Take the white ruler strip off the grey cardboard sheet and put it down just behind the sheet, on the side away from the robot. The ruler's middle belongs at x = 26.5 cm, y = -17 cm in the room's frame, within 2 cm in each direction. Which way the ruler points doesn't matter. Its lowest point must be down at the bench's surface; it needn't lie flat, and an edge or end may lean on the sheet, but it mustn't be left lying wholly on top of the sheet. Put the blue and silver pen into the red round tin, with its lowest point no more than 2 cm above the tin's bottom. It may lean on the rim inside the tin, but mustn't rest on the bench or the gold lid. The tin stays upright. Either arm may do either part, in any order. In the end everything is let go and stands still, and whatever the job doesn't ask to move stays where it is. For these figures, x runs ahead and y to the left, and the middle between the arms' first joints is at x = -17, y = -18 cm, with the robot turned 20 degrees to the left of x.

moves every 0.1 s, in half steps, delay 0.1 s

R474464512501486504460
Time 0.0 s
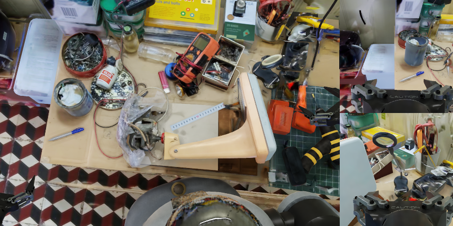C577 R611766327452560564580501560102e634713191 L394766269511559580599497488101e431697136

R447426523505470507460
R440408532507464507460
R440412530507466507469
R432418531507466507481
R424426530507466509490
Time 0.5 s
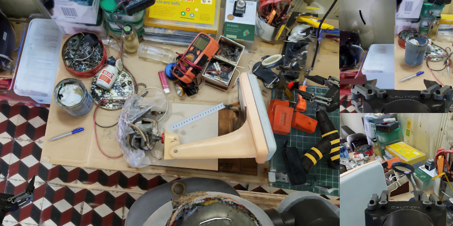C577 R595746334431553549559503581045e643709205 L394766269511559580599497488101e431697136

R427446524501472504500
R436462518498478500500
R437466514496478497500e534456573
R460478509498486498500e524462549
R462486510497486495500
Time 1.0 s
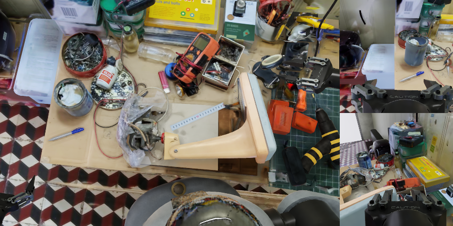C577 R578735338421552534541503591043e651703224 L394766269511559580599497488101e431697136

R445484511496482497500
R433476515496480497500
R462488510496488497500
R460494509496488497500
R442498508496482497500
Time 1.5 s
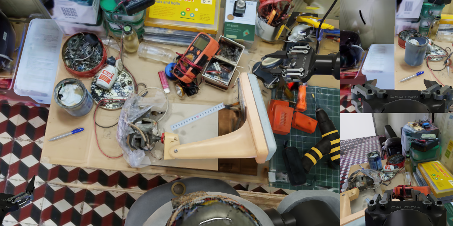C577 R566732341419554521529506595043e655693239 L394766269511559580599497488101e431697136

R427494510497478495500
R458498507496488497500
R461510505497488493500
R446522505495486491500
R433524503496482487500
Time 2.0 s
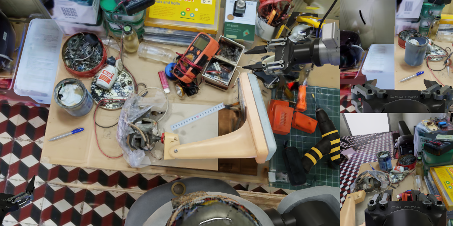C577 R550732342419558507515508599043e654679256 L394766269511559580599497488101e431697136

R462520500497490491500
R468530499498492489500
R456546497495492483500
R444552493495490479500
R469532493496494487500
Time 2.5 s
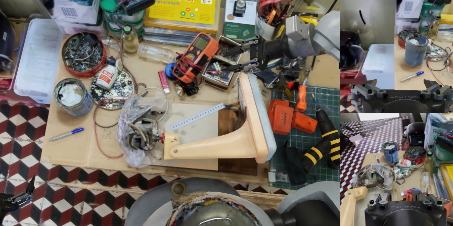C577 R538740343427568499507509599043e648664273 L394766269511559580599497488101e431697136

R474538487496494489500
R467552490496494485500
R458562487497492481500
R473540491498494487500
R478540488496492487500
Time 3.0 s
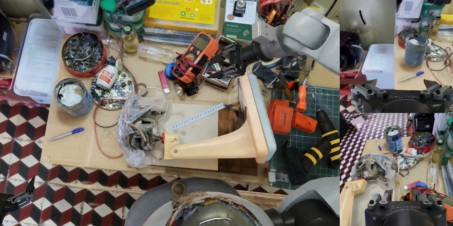C577 R531751340435576494503511599043e638656287 L394766269511559580599497488101e431697136

R474554487495492481500
R467564482495490479500
R480540488498494487500e465498537
R488542486502492486500
R487556484508486479500
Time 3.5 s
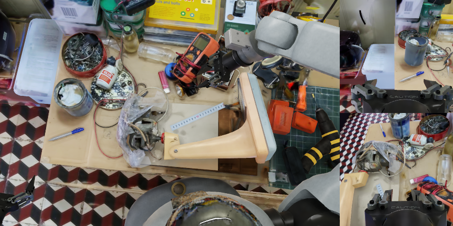C577 R526763338447584489498512599043e627653299 L394766269511559580599497488101e431697136

R484552475505484481500
R491552470507484481500
R499560467510482475500
R501542468505486483500
R503538470505484481500e442478529
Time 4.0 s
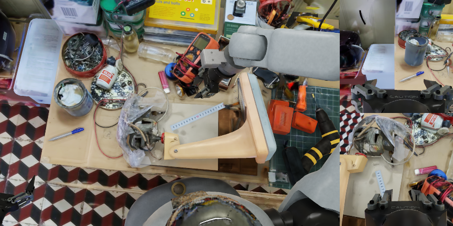C577 R523776331465593489486507599043e614651307 L394766269511559580599497488101e431697136

R509548471509480473500e419470535
R505548458508476477500
R508540463507480483500
R510534465506484487500e446484517
R504522474503488492500e449478512
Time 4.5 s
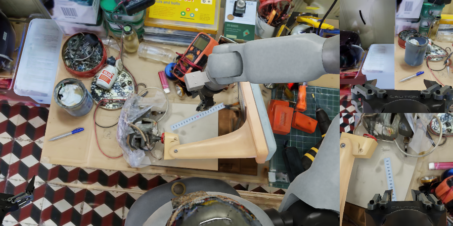C577 R525786324483598492471502596043e601648313 L394766269511559580599497488101e431697136

R506516479503490492500
R505514485505490493500
R503512480503490494500
R505510485503492494500e457478503
R504508487503492494500e451472502
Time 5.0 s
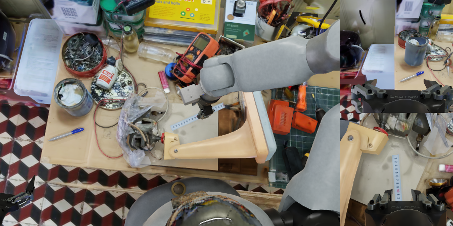C577 R526789320489599494464501593043e592645315 L394766269511559580599497488101e431697136

R504506489503492494500
R504508489503494496500
R504508489503494496500
R504506490e464482500
R503504494e468482499
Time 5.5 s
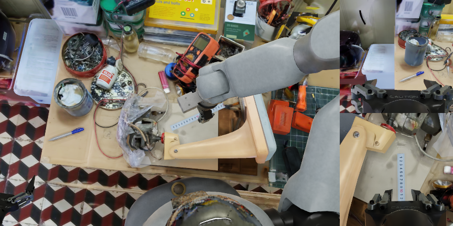C577 R526791317492600496459501591043e585642316 L394766269511559580599497488101e431697136

hold
hold
hold
hold
R502516502
R505530505
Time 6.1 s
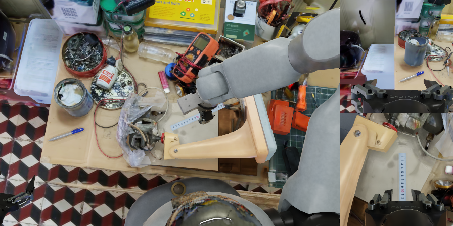C577 R526792318492600496458500591043e581641316 L394766269511559580599497488101e431697136

R509534508
R507528507500498500500
R503516507e483506505
R501514504e483504503
R501514504
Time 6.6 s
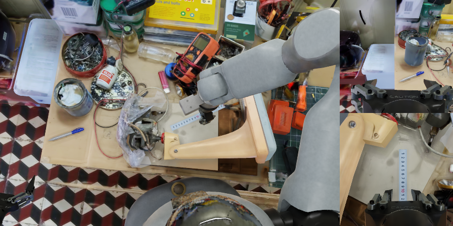C577 R527797318492600496457501590043e579644318 L394766269511559580599497488101e431697136

R502516502
R502514502
R500512502
R500512502
R500512502
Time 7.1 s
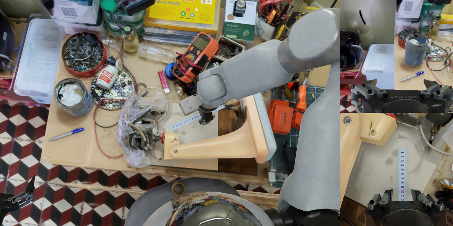C577 R527801318493600496458501591043e578646319 L394766269511559580599497488101e431697136

R499508504500500500460
R502504502500500500460
R502500500500500500469
R502498500500500500482
R502500498500500500482
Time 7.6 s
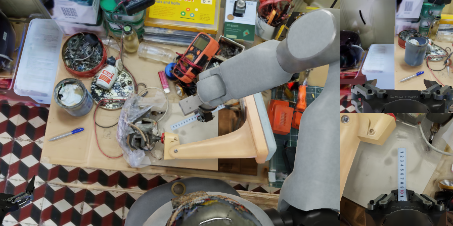C577 R528801319492600496458500591019e578646319 L394766269511559580599497488101e431697136

R502500500500500500482
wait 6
R500486500
R500472500
R503470521500514500490
R503476539500528500490
R503486533500520500490
R501494531500518500490
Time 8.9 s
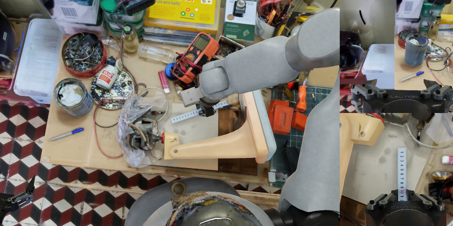C577 R529796324492600496469501595019e581643317 L394766269511559580599497488101e431697136

R503500531500522500490e492496499
R502500535502522500490e488494500
R502500523502510498490
R501500518502508498490
R503502519500510498490
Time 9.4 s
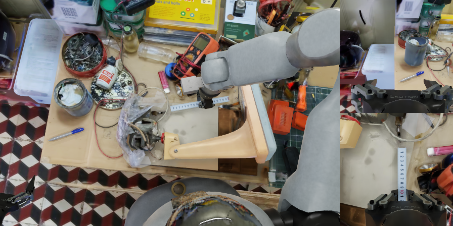C577 R529795329492600498483501598019e581643317 L394766269511559580599497488101e431697136

R501502518500512500490
R502502514500510500490e488496500
R500502512500508500490e482494499
R501502516502508500490
R501502516502508500490
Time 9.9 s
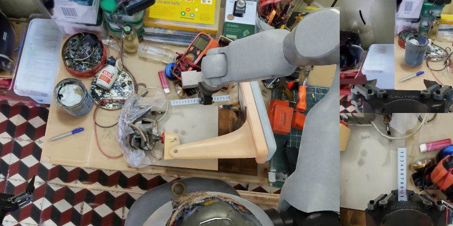C577 R530796333492600498491501600019e580643317 L394766269511559580599497488101e431697136

R502502511500506500490
R501502504
Re490496500
Re490496500
hold
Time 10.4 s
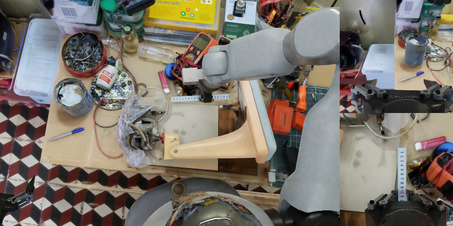C577 R530796334491600499494501600019e579643317 L394766269511559580599497488101e431697136

hold
hold
R499516504
R501532508
R501540504
R502534502
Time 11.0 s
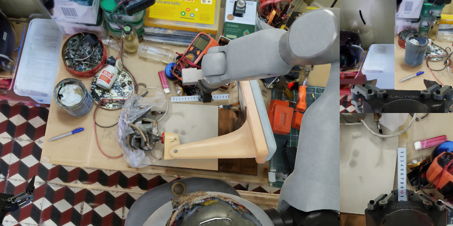C577 R530801335491600499494501600019e578646319 L394766269511559580599497488101e431697136

R500526500
R500516500
R500514500
R500514500
R500514498
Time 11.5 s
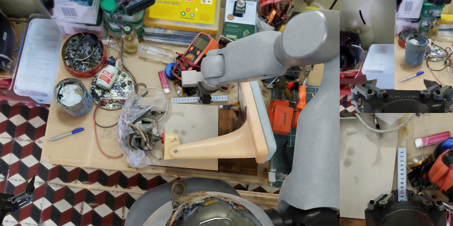C577 R530805335491600499494501600019e576650320 L394766269511559580599497488101e431697136

R500514500
R500514500
R500514500
R500510500
R500506500
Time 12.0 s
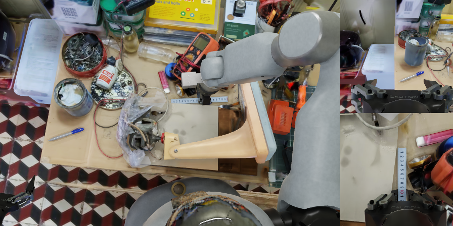C577 R530808335491600499494501600019e576652321 L394766269511559580599497488101e431697136

hold
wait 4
R500500500500500500514
R500500500500500500507
R500500500500500500505
hold
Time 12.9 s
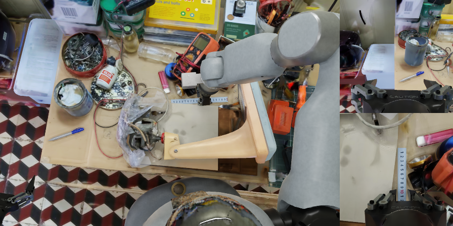C577 R530809335492600499494501600026e576651321 L394766269511559580599497488101e431697136

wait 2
R500476500
R500450500
R500434500
R501434496
R504424490
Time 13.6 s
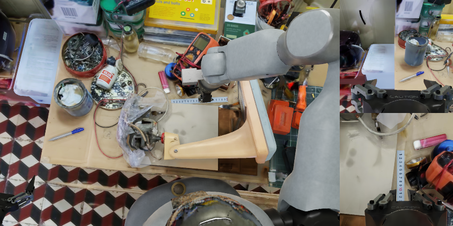C577 R530798336492600499493500600026e579643317 L394766269511559580599497488101e431697136

R506412487
R507406483500500500524
R510408477500502500524
R507446483498502500518
R504482490498500500506e496480487
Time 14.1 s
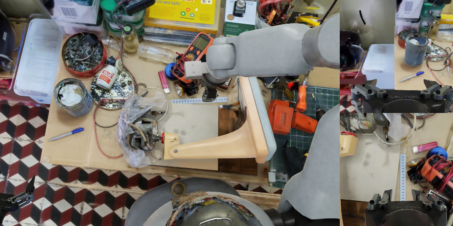C577 R531777333491600499494500600048e584629309 L394766269511559580599497488101e431697136

R505500495e490492496
R503498496
R501500496
R501500496
R501500496
R501500496
R501500496
R501500496
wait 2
L508514514498514502460
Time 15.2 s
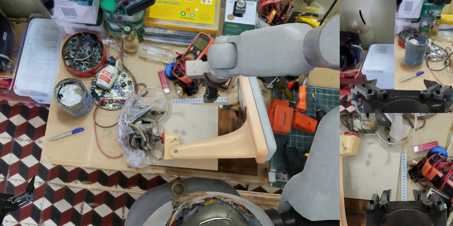C577 R532777332492600499494501600050e583627308 L394766269511559580599497488101e428696137

L513526529495528505460
L512532537495534507460
L513534533493534505468
L511536530493534505479
L511536532493534507489
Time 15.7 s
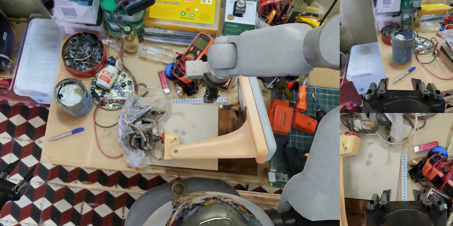C577 R532777332492600499494501600050e583627308 L398773278531564571592500460043e412694149

L511538530493534507500
L513534533493534507500
L509536530493534507500
L511536530493534505500
L509538530493532505500
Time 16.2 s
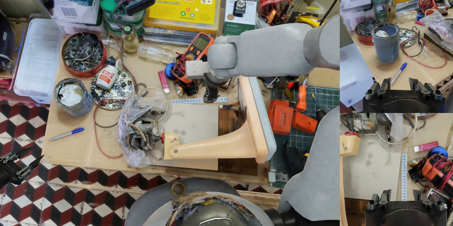C577 R532777332492600499494501600050e583627308 L402781287547569555575502433040e394685173

L509538530493534507500
L507536530492534509500
L505538527490534509500
L504538523491530507500
L502532523495526507500
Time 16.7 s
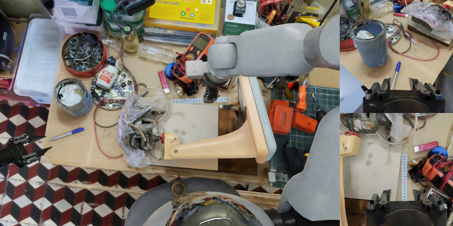C577 R532777332492600499494501600050e583627308 L406789295557574535551501414040e383669208

L501522518497520506500
L500510512497512504500
L500508510498510502500
L502510511498510502500
L502510514500510502500
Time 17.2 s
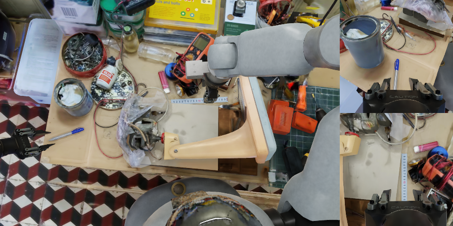C577 R532777332492600499494501600050e583627308 L407793298559577525539500408040e384668224

L502508513500508502500e501514516
L503508509498508502500e502514513
L502506511500508502500
L500508510500508502500
L501506506500506502500
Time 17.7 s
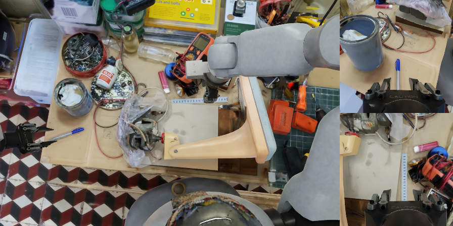C577 R532777332492600499494501600050e583627308 L408795300560578520532500405040e385670229

L499502504
hold
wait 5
L513518504
L525534508500498500500
L527532507
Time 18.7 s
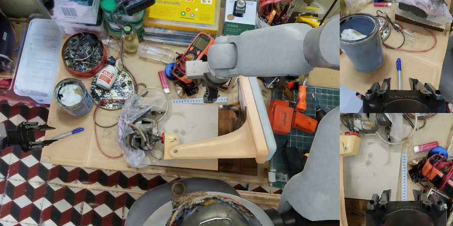C577 R532777332492600499494501600050e583627308 L410799302559578520532500405040e385672232

L519526505498498500500
L515522505e500520502
L511520504e499520496
L507514505500496498500
L503514505
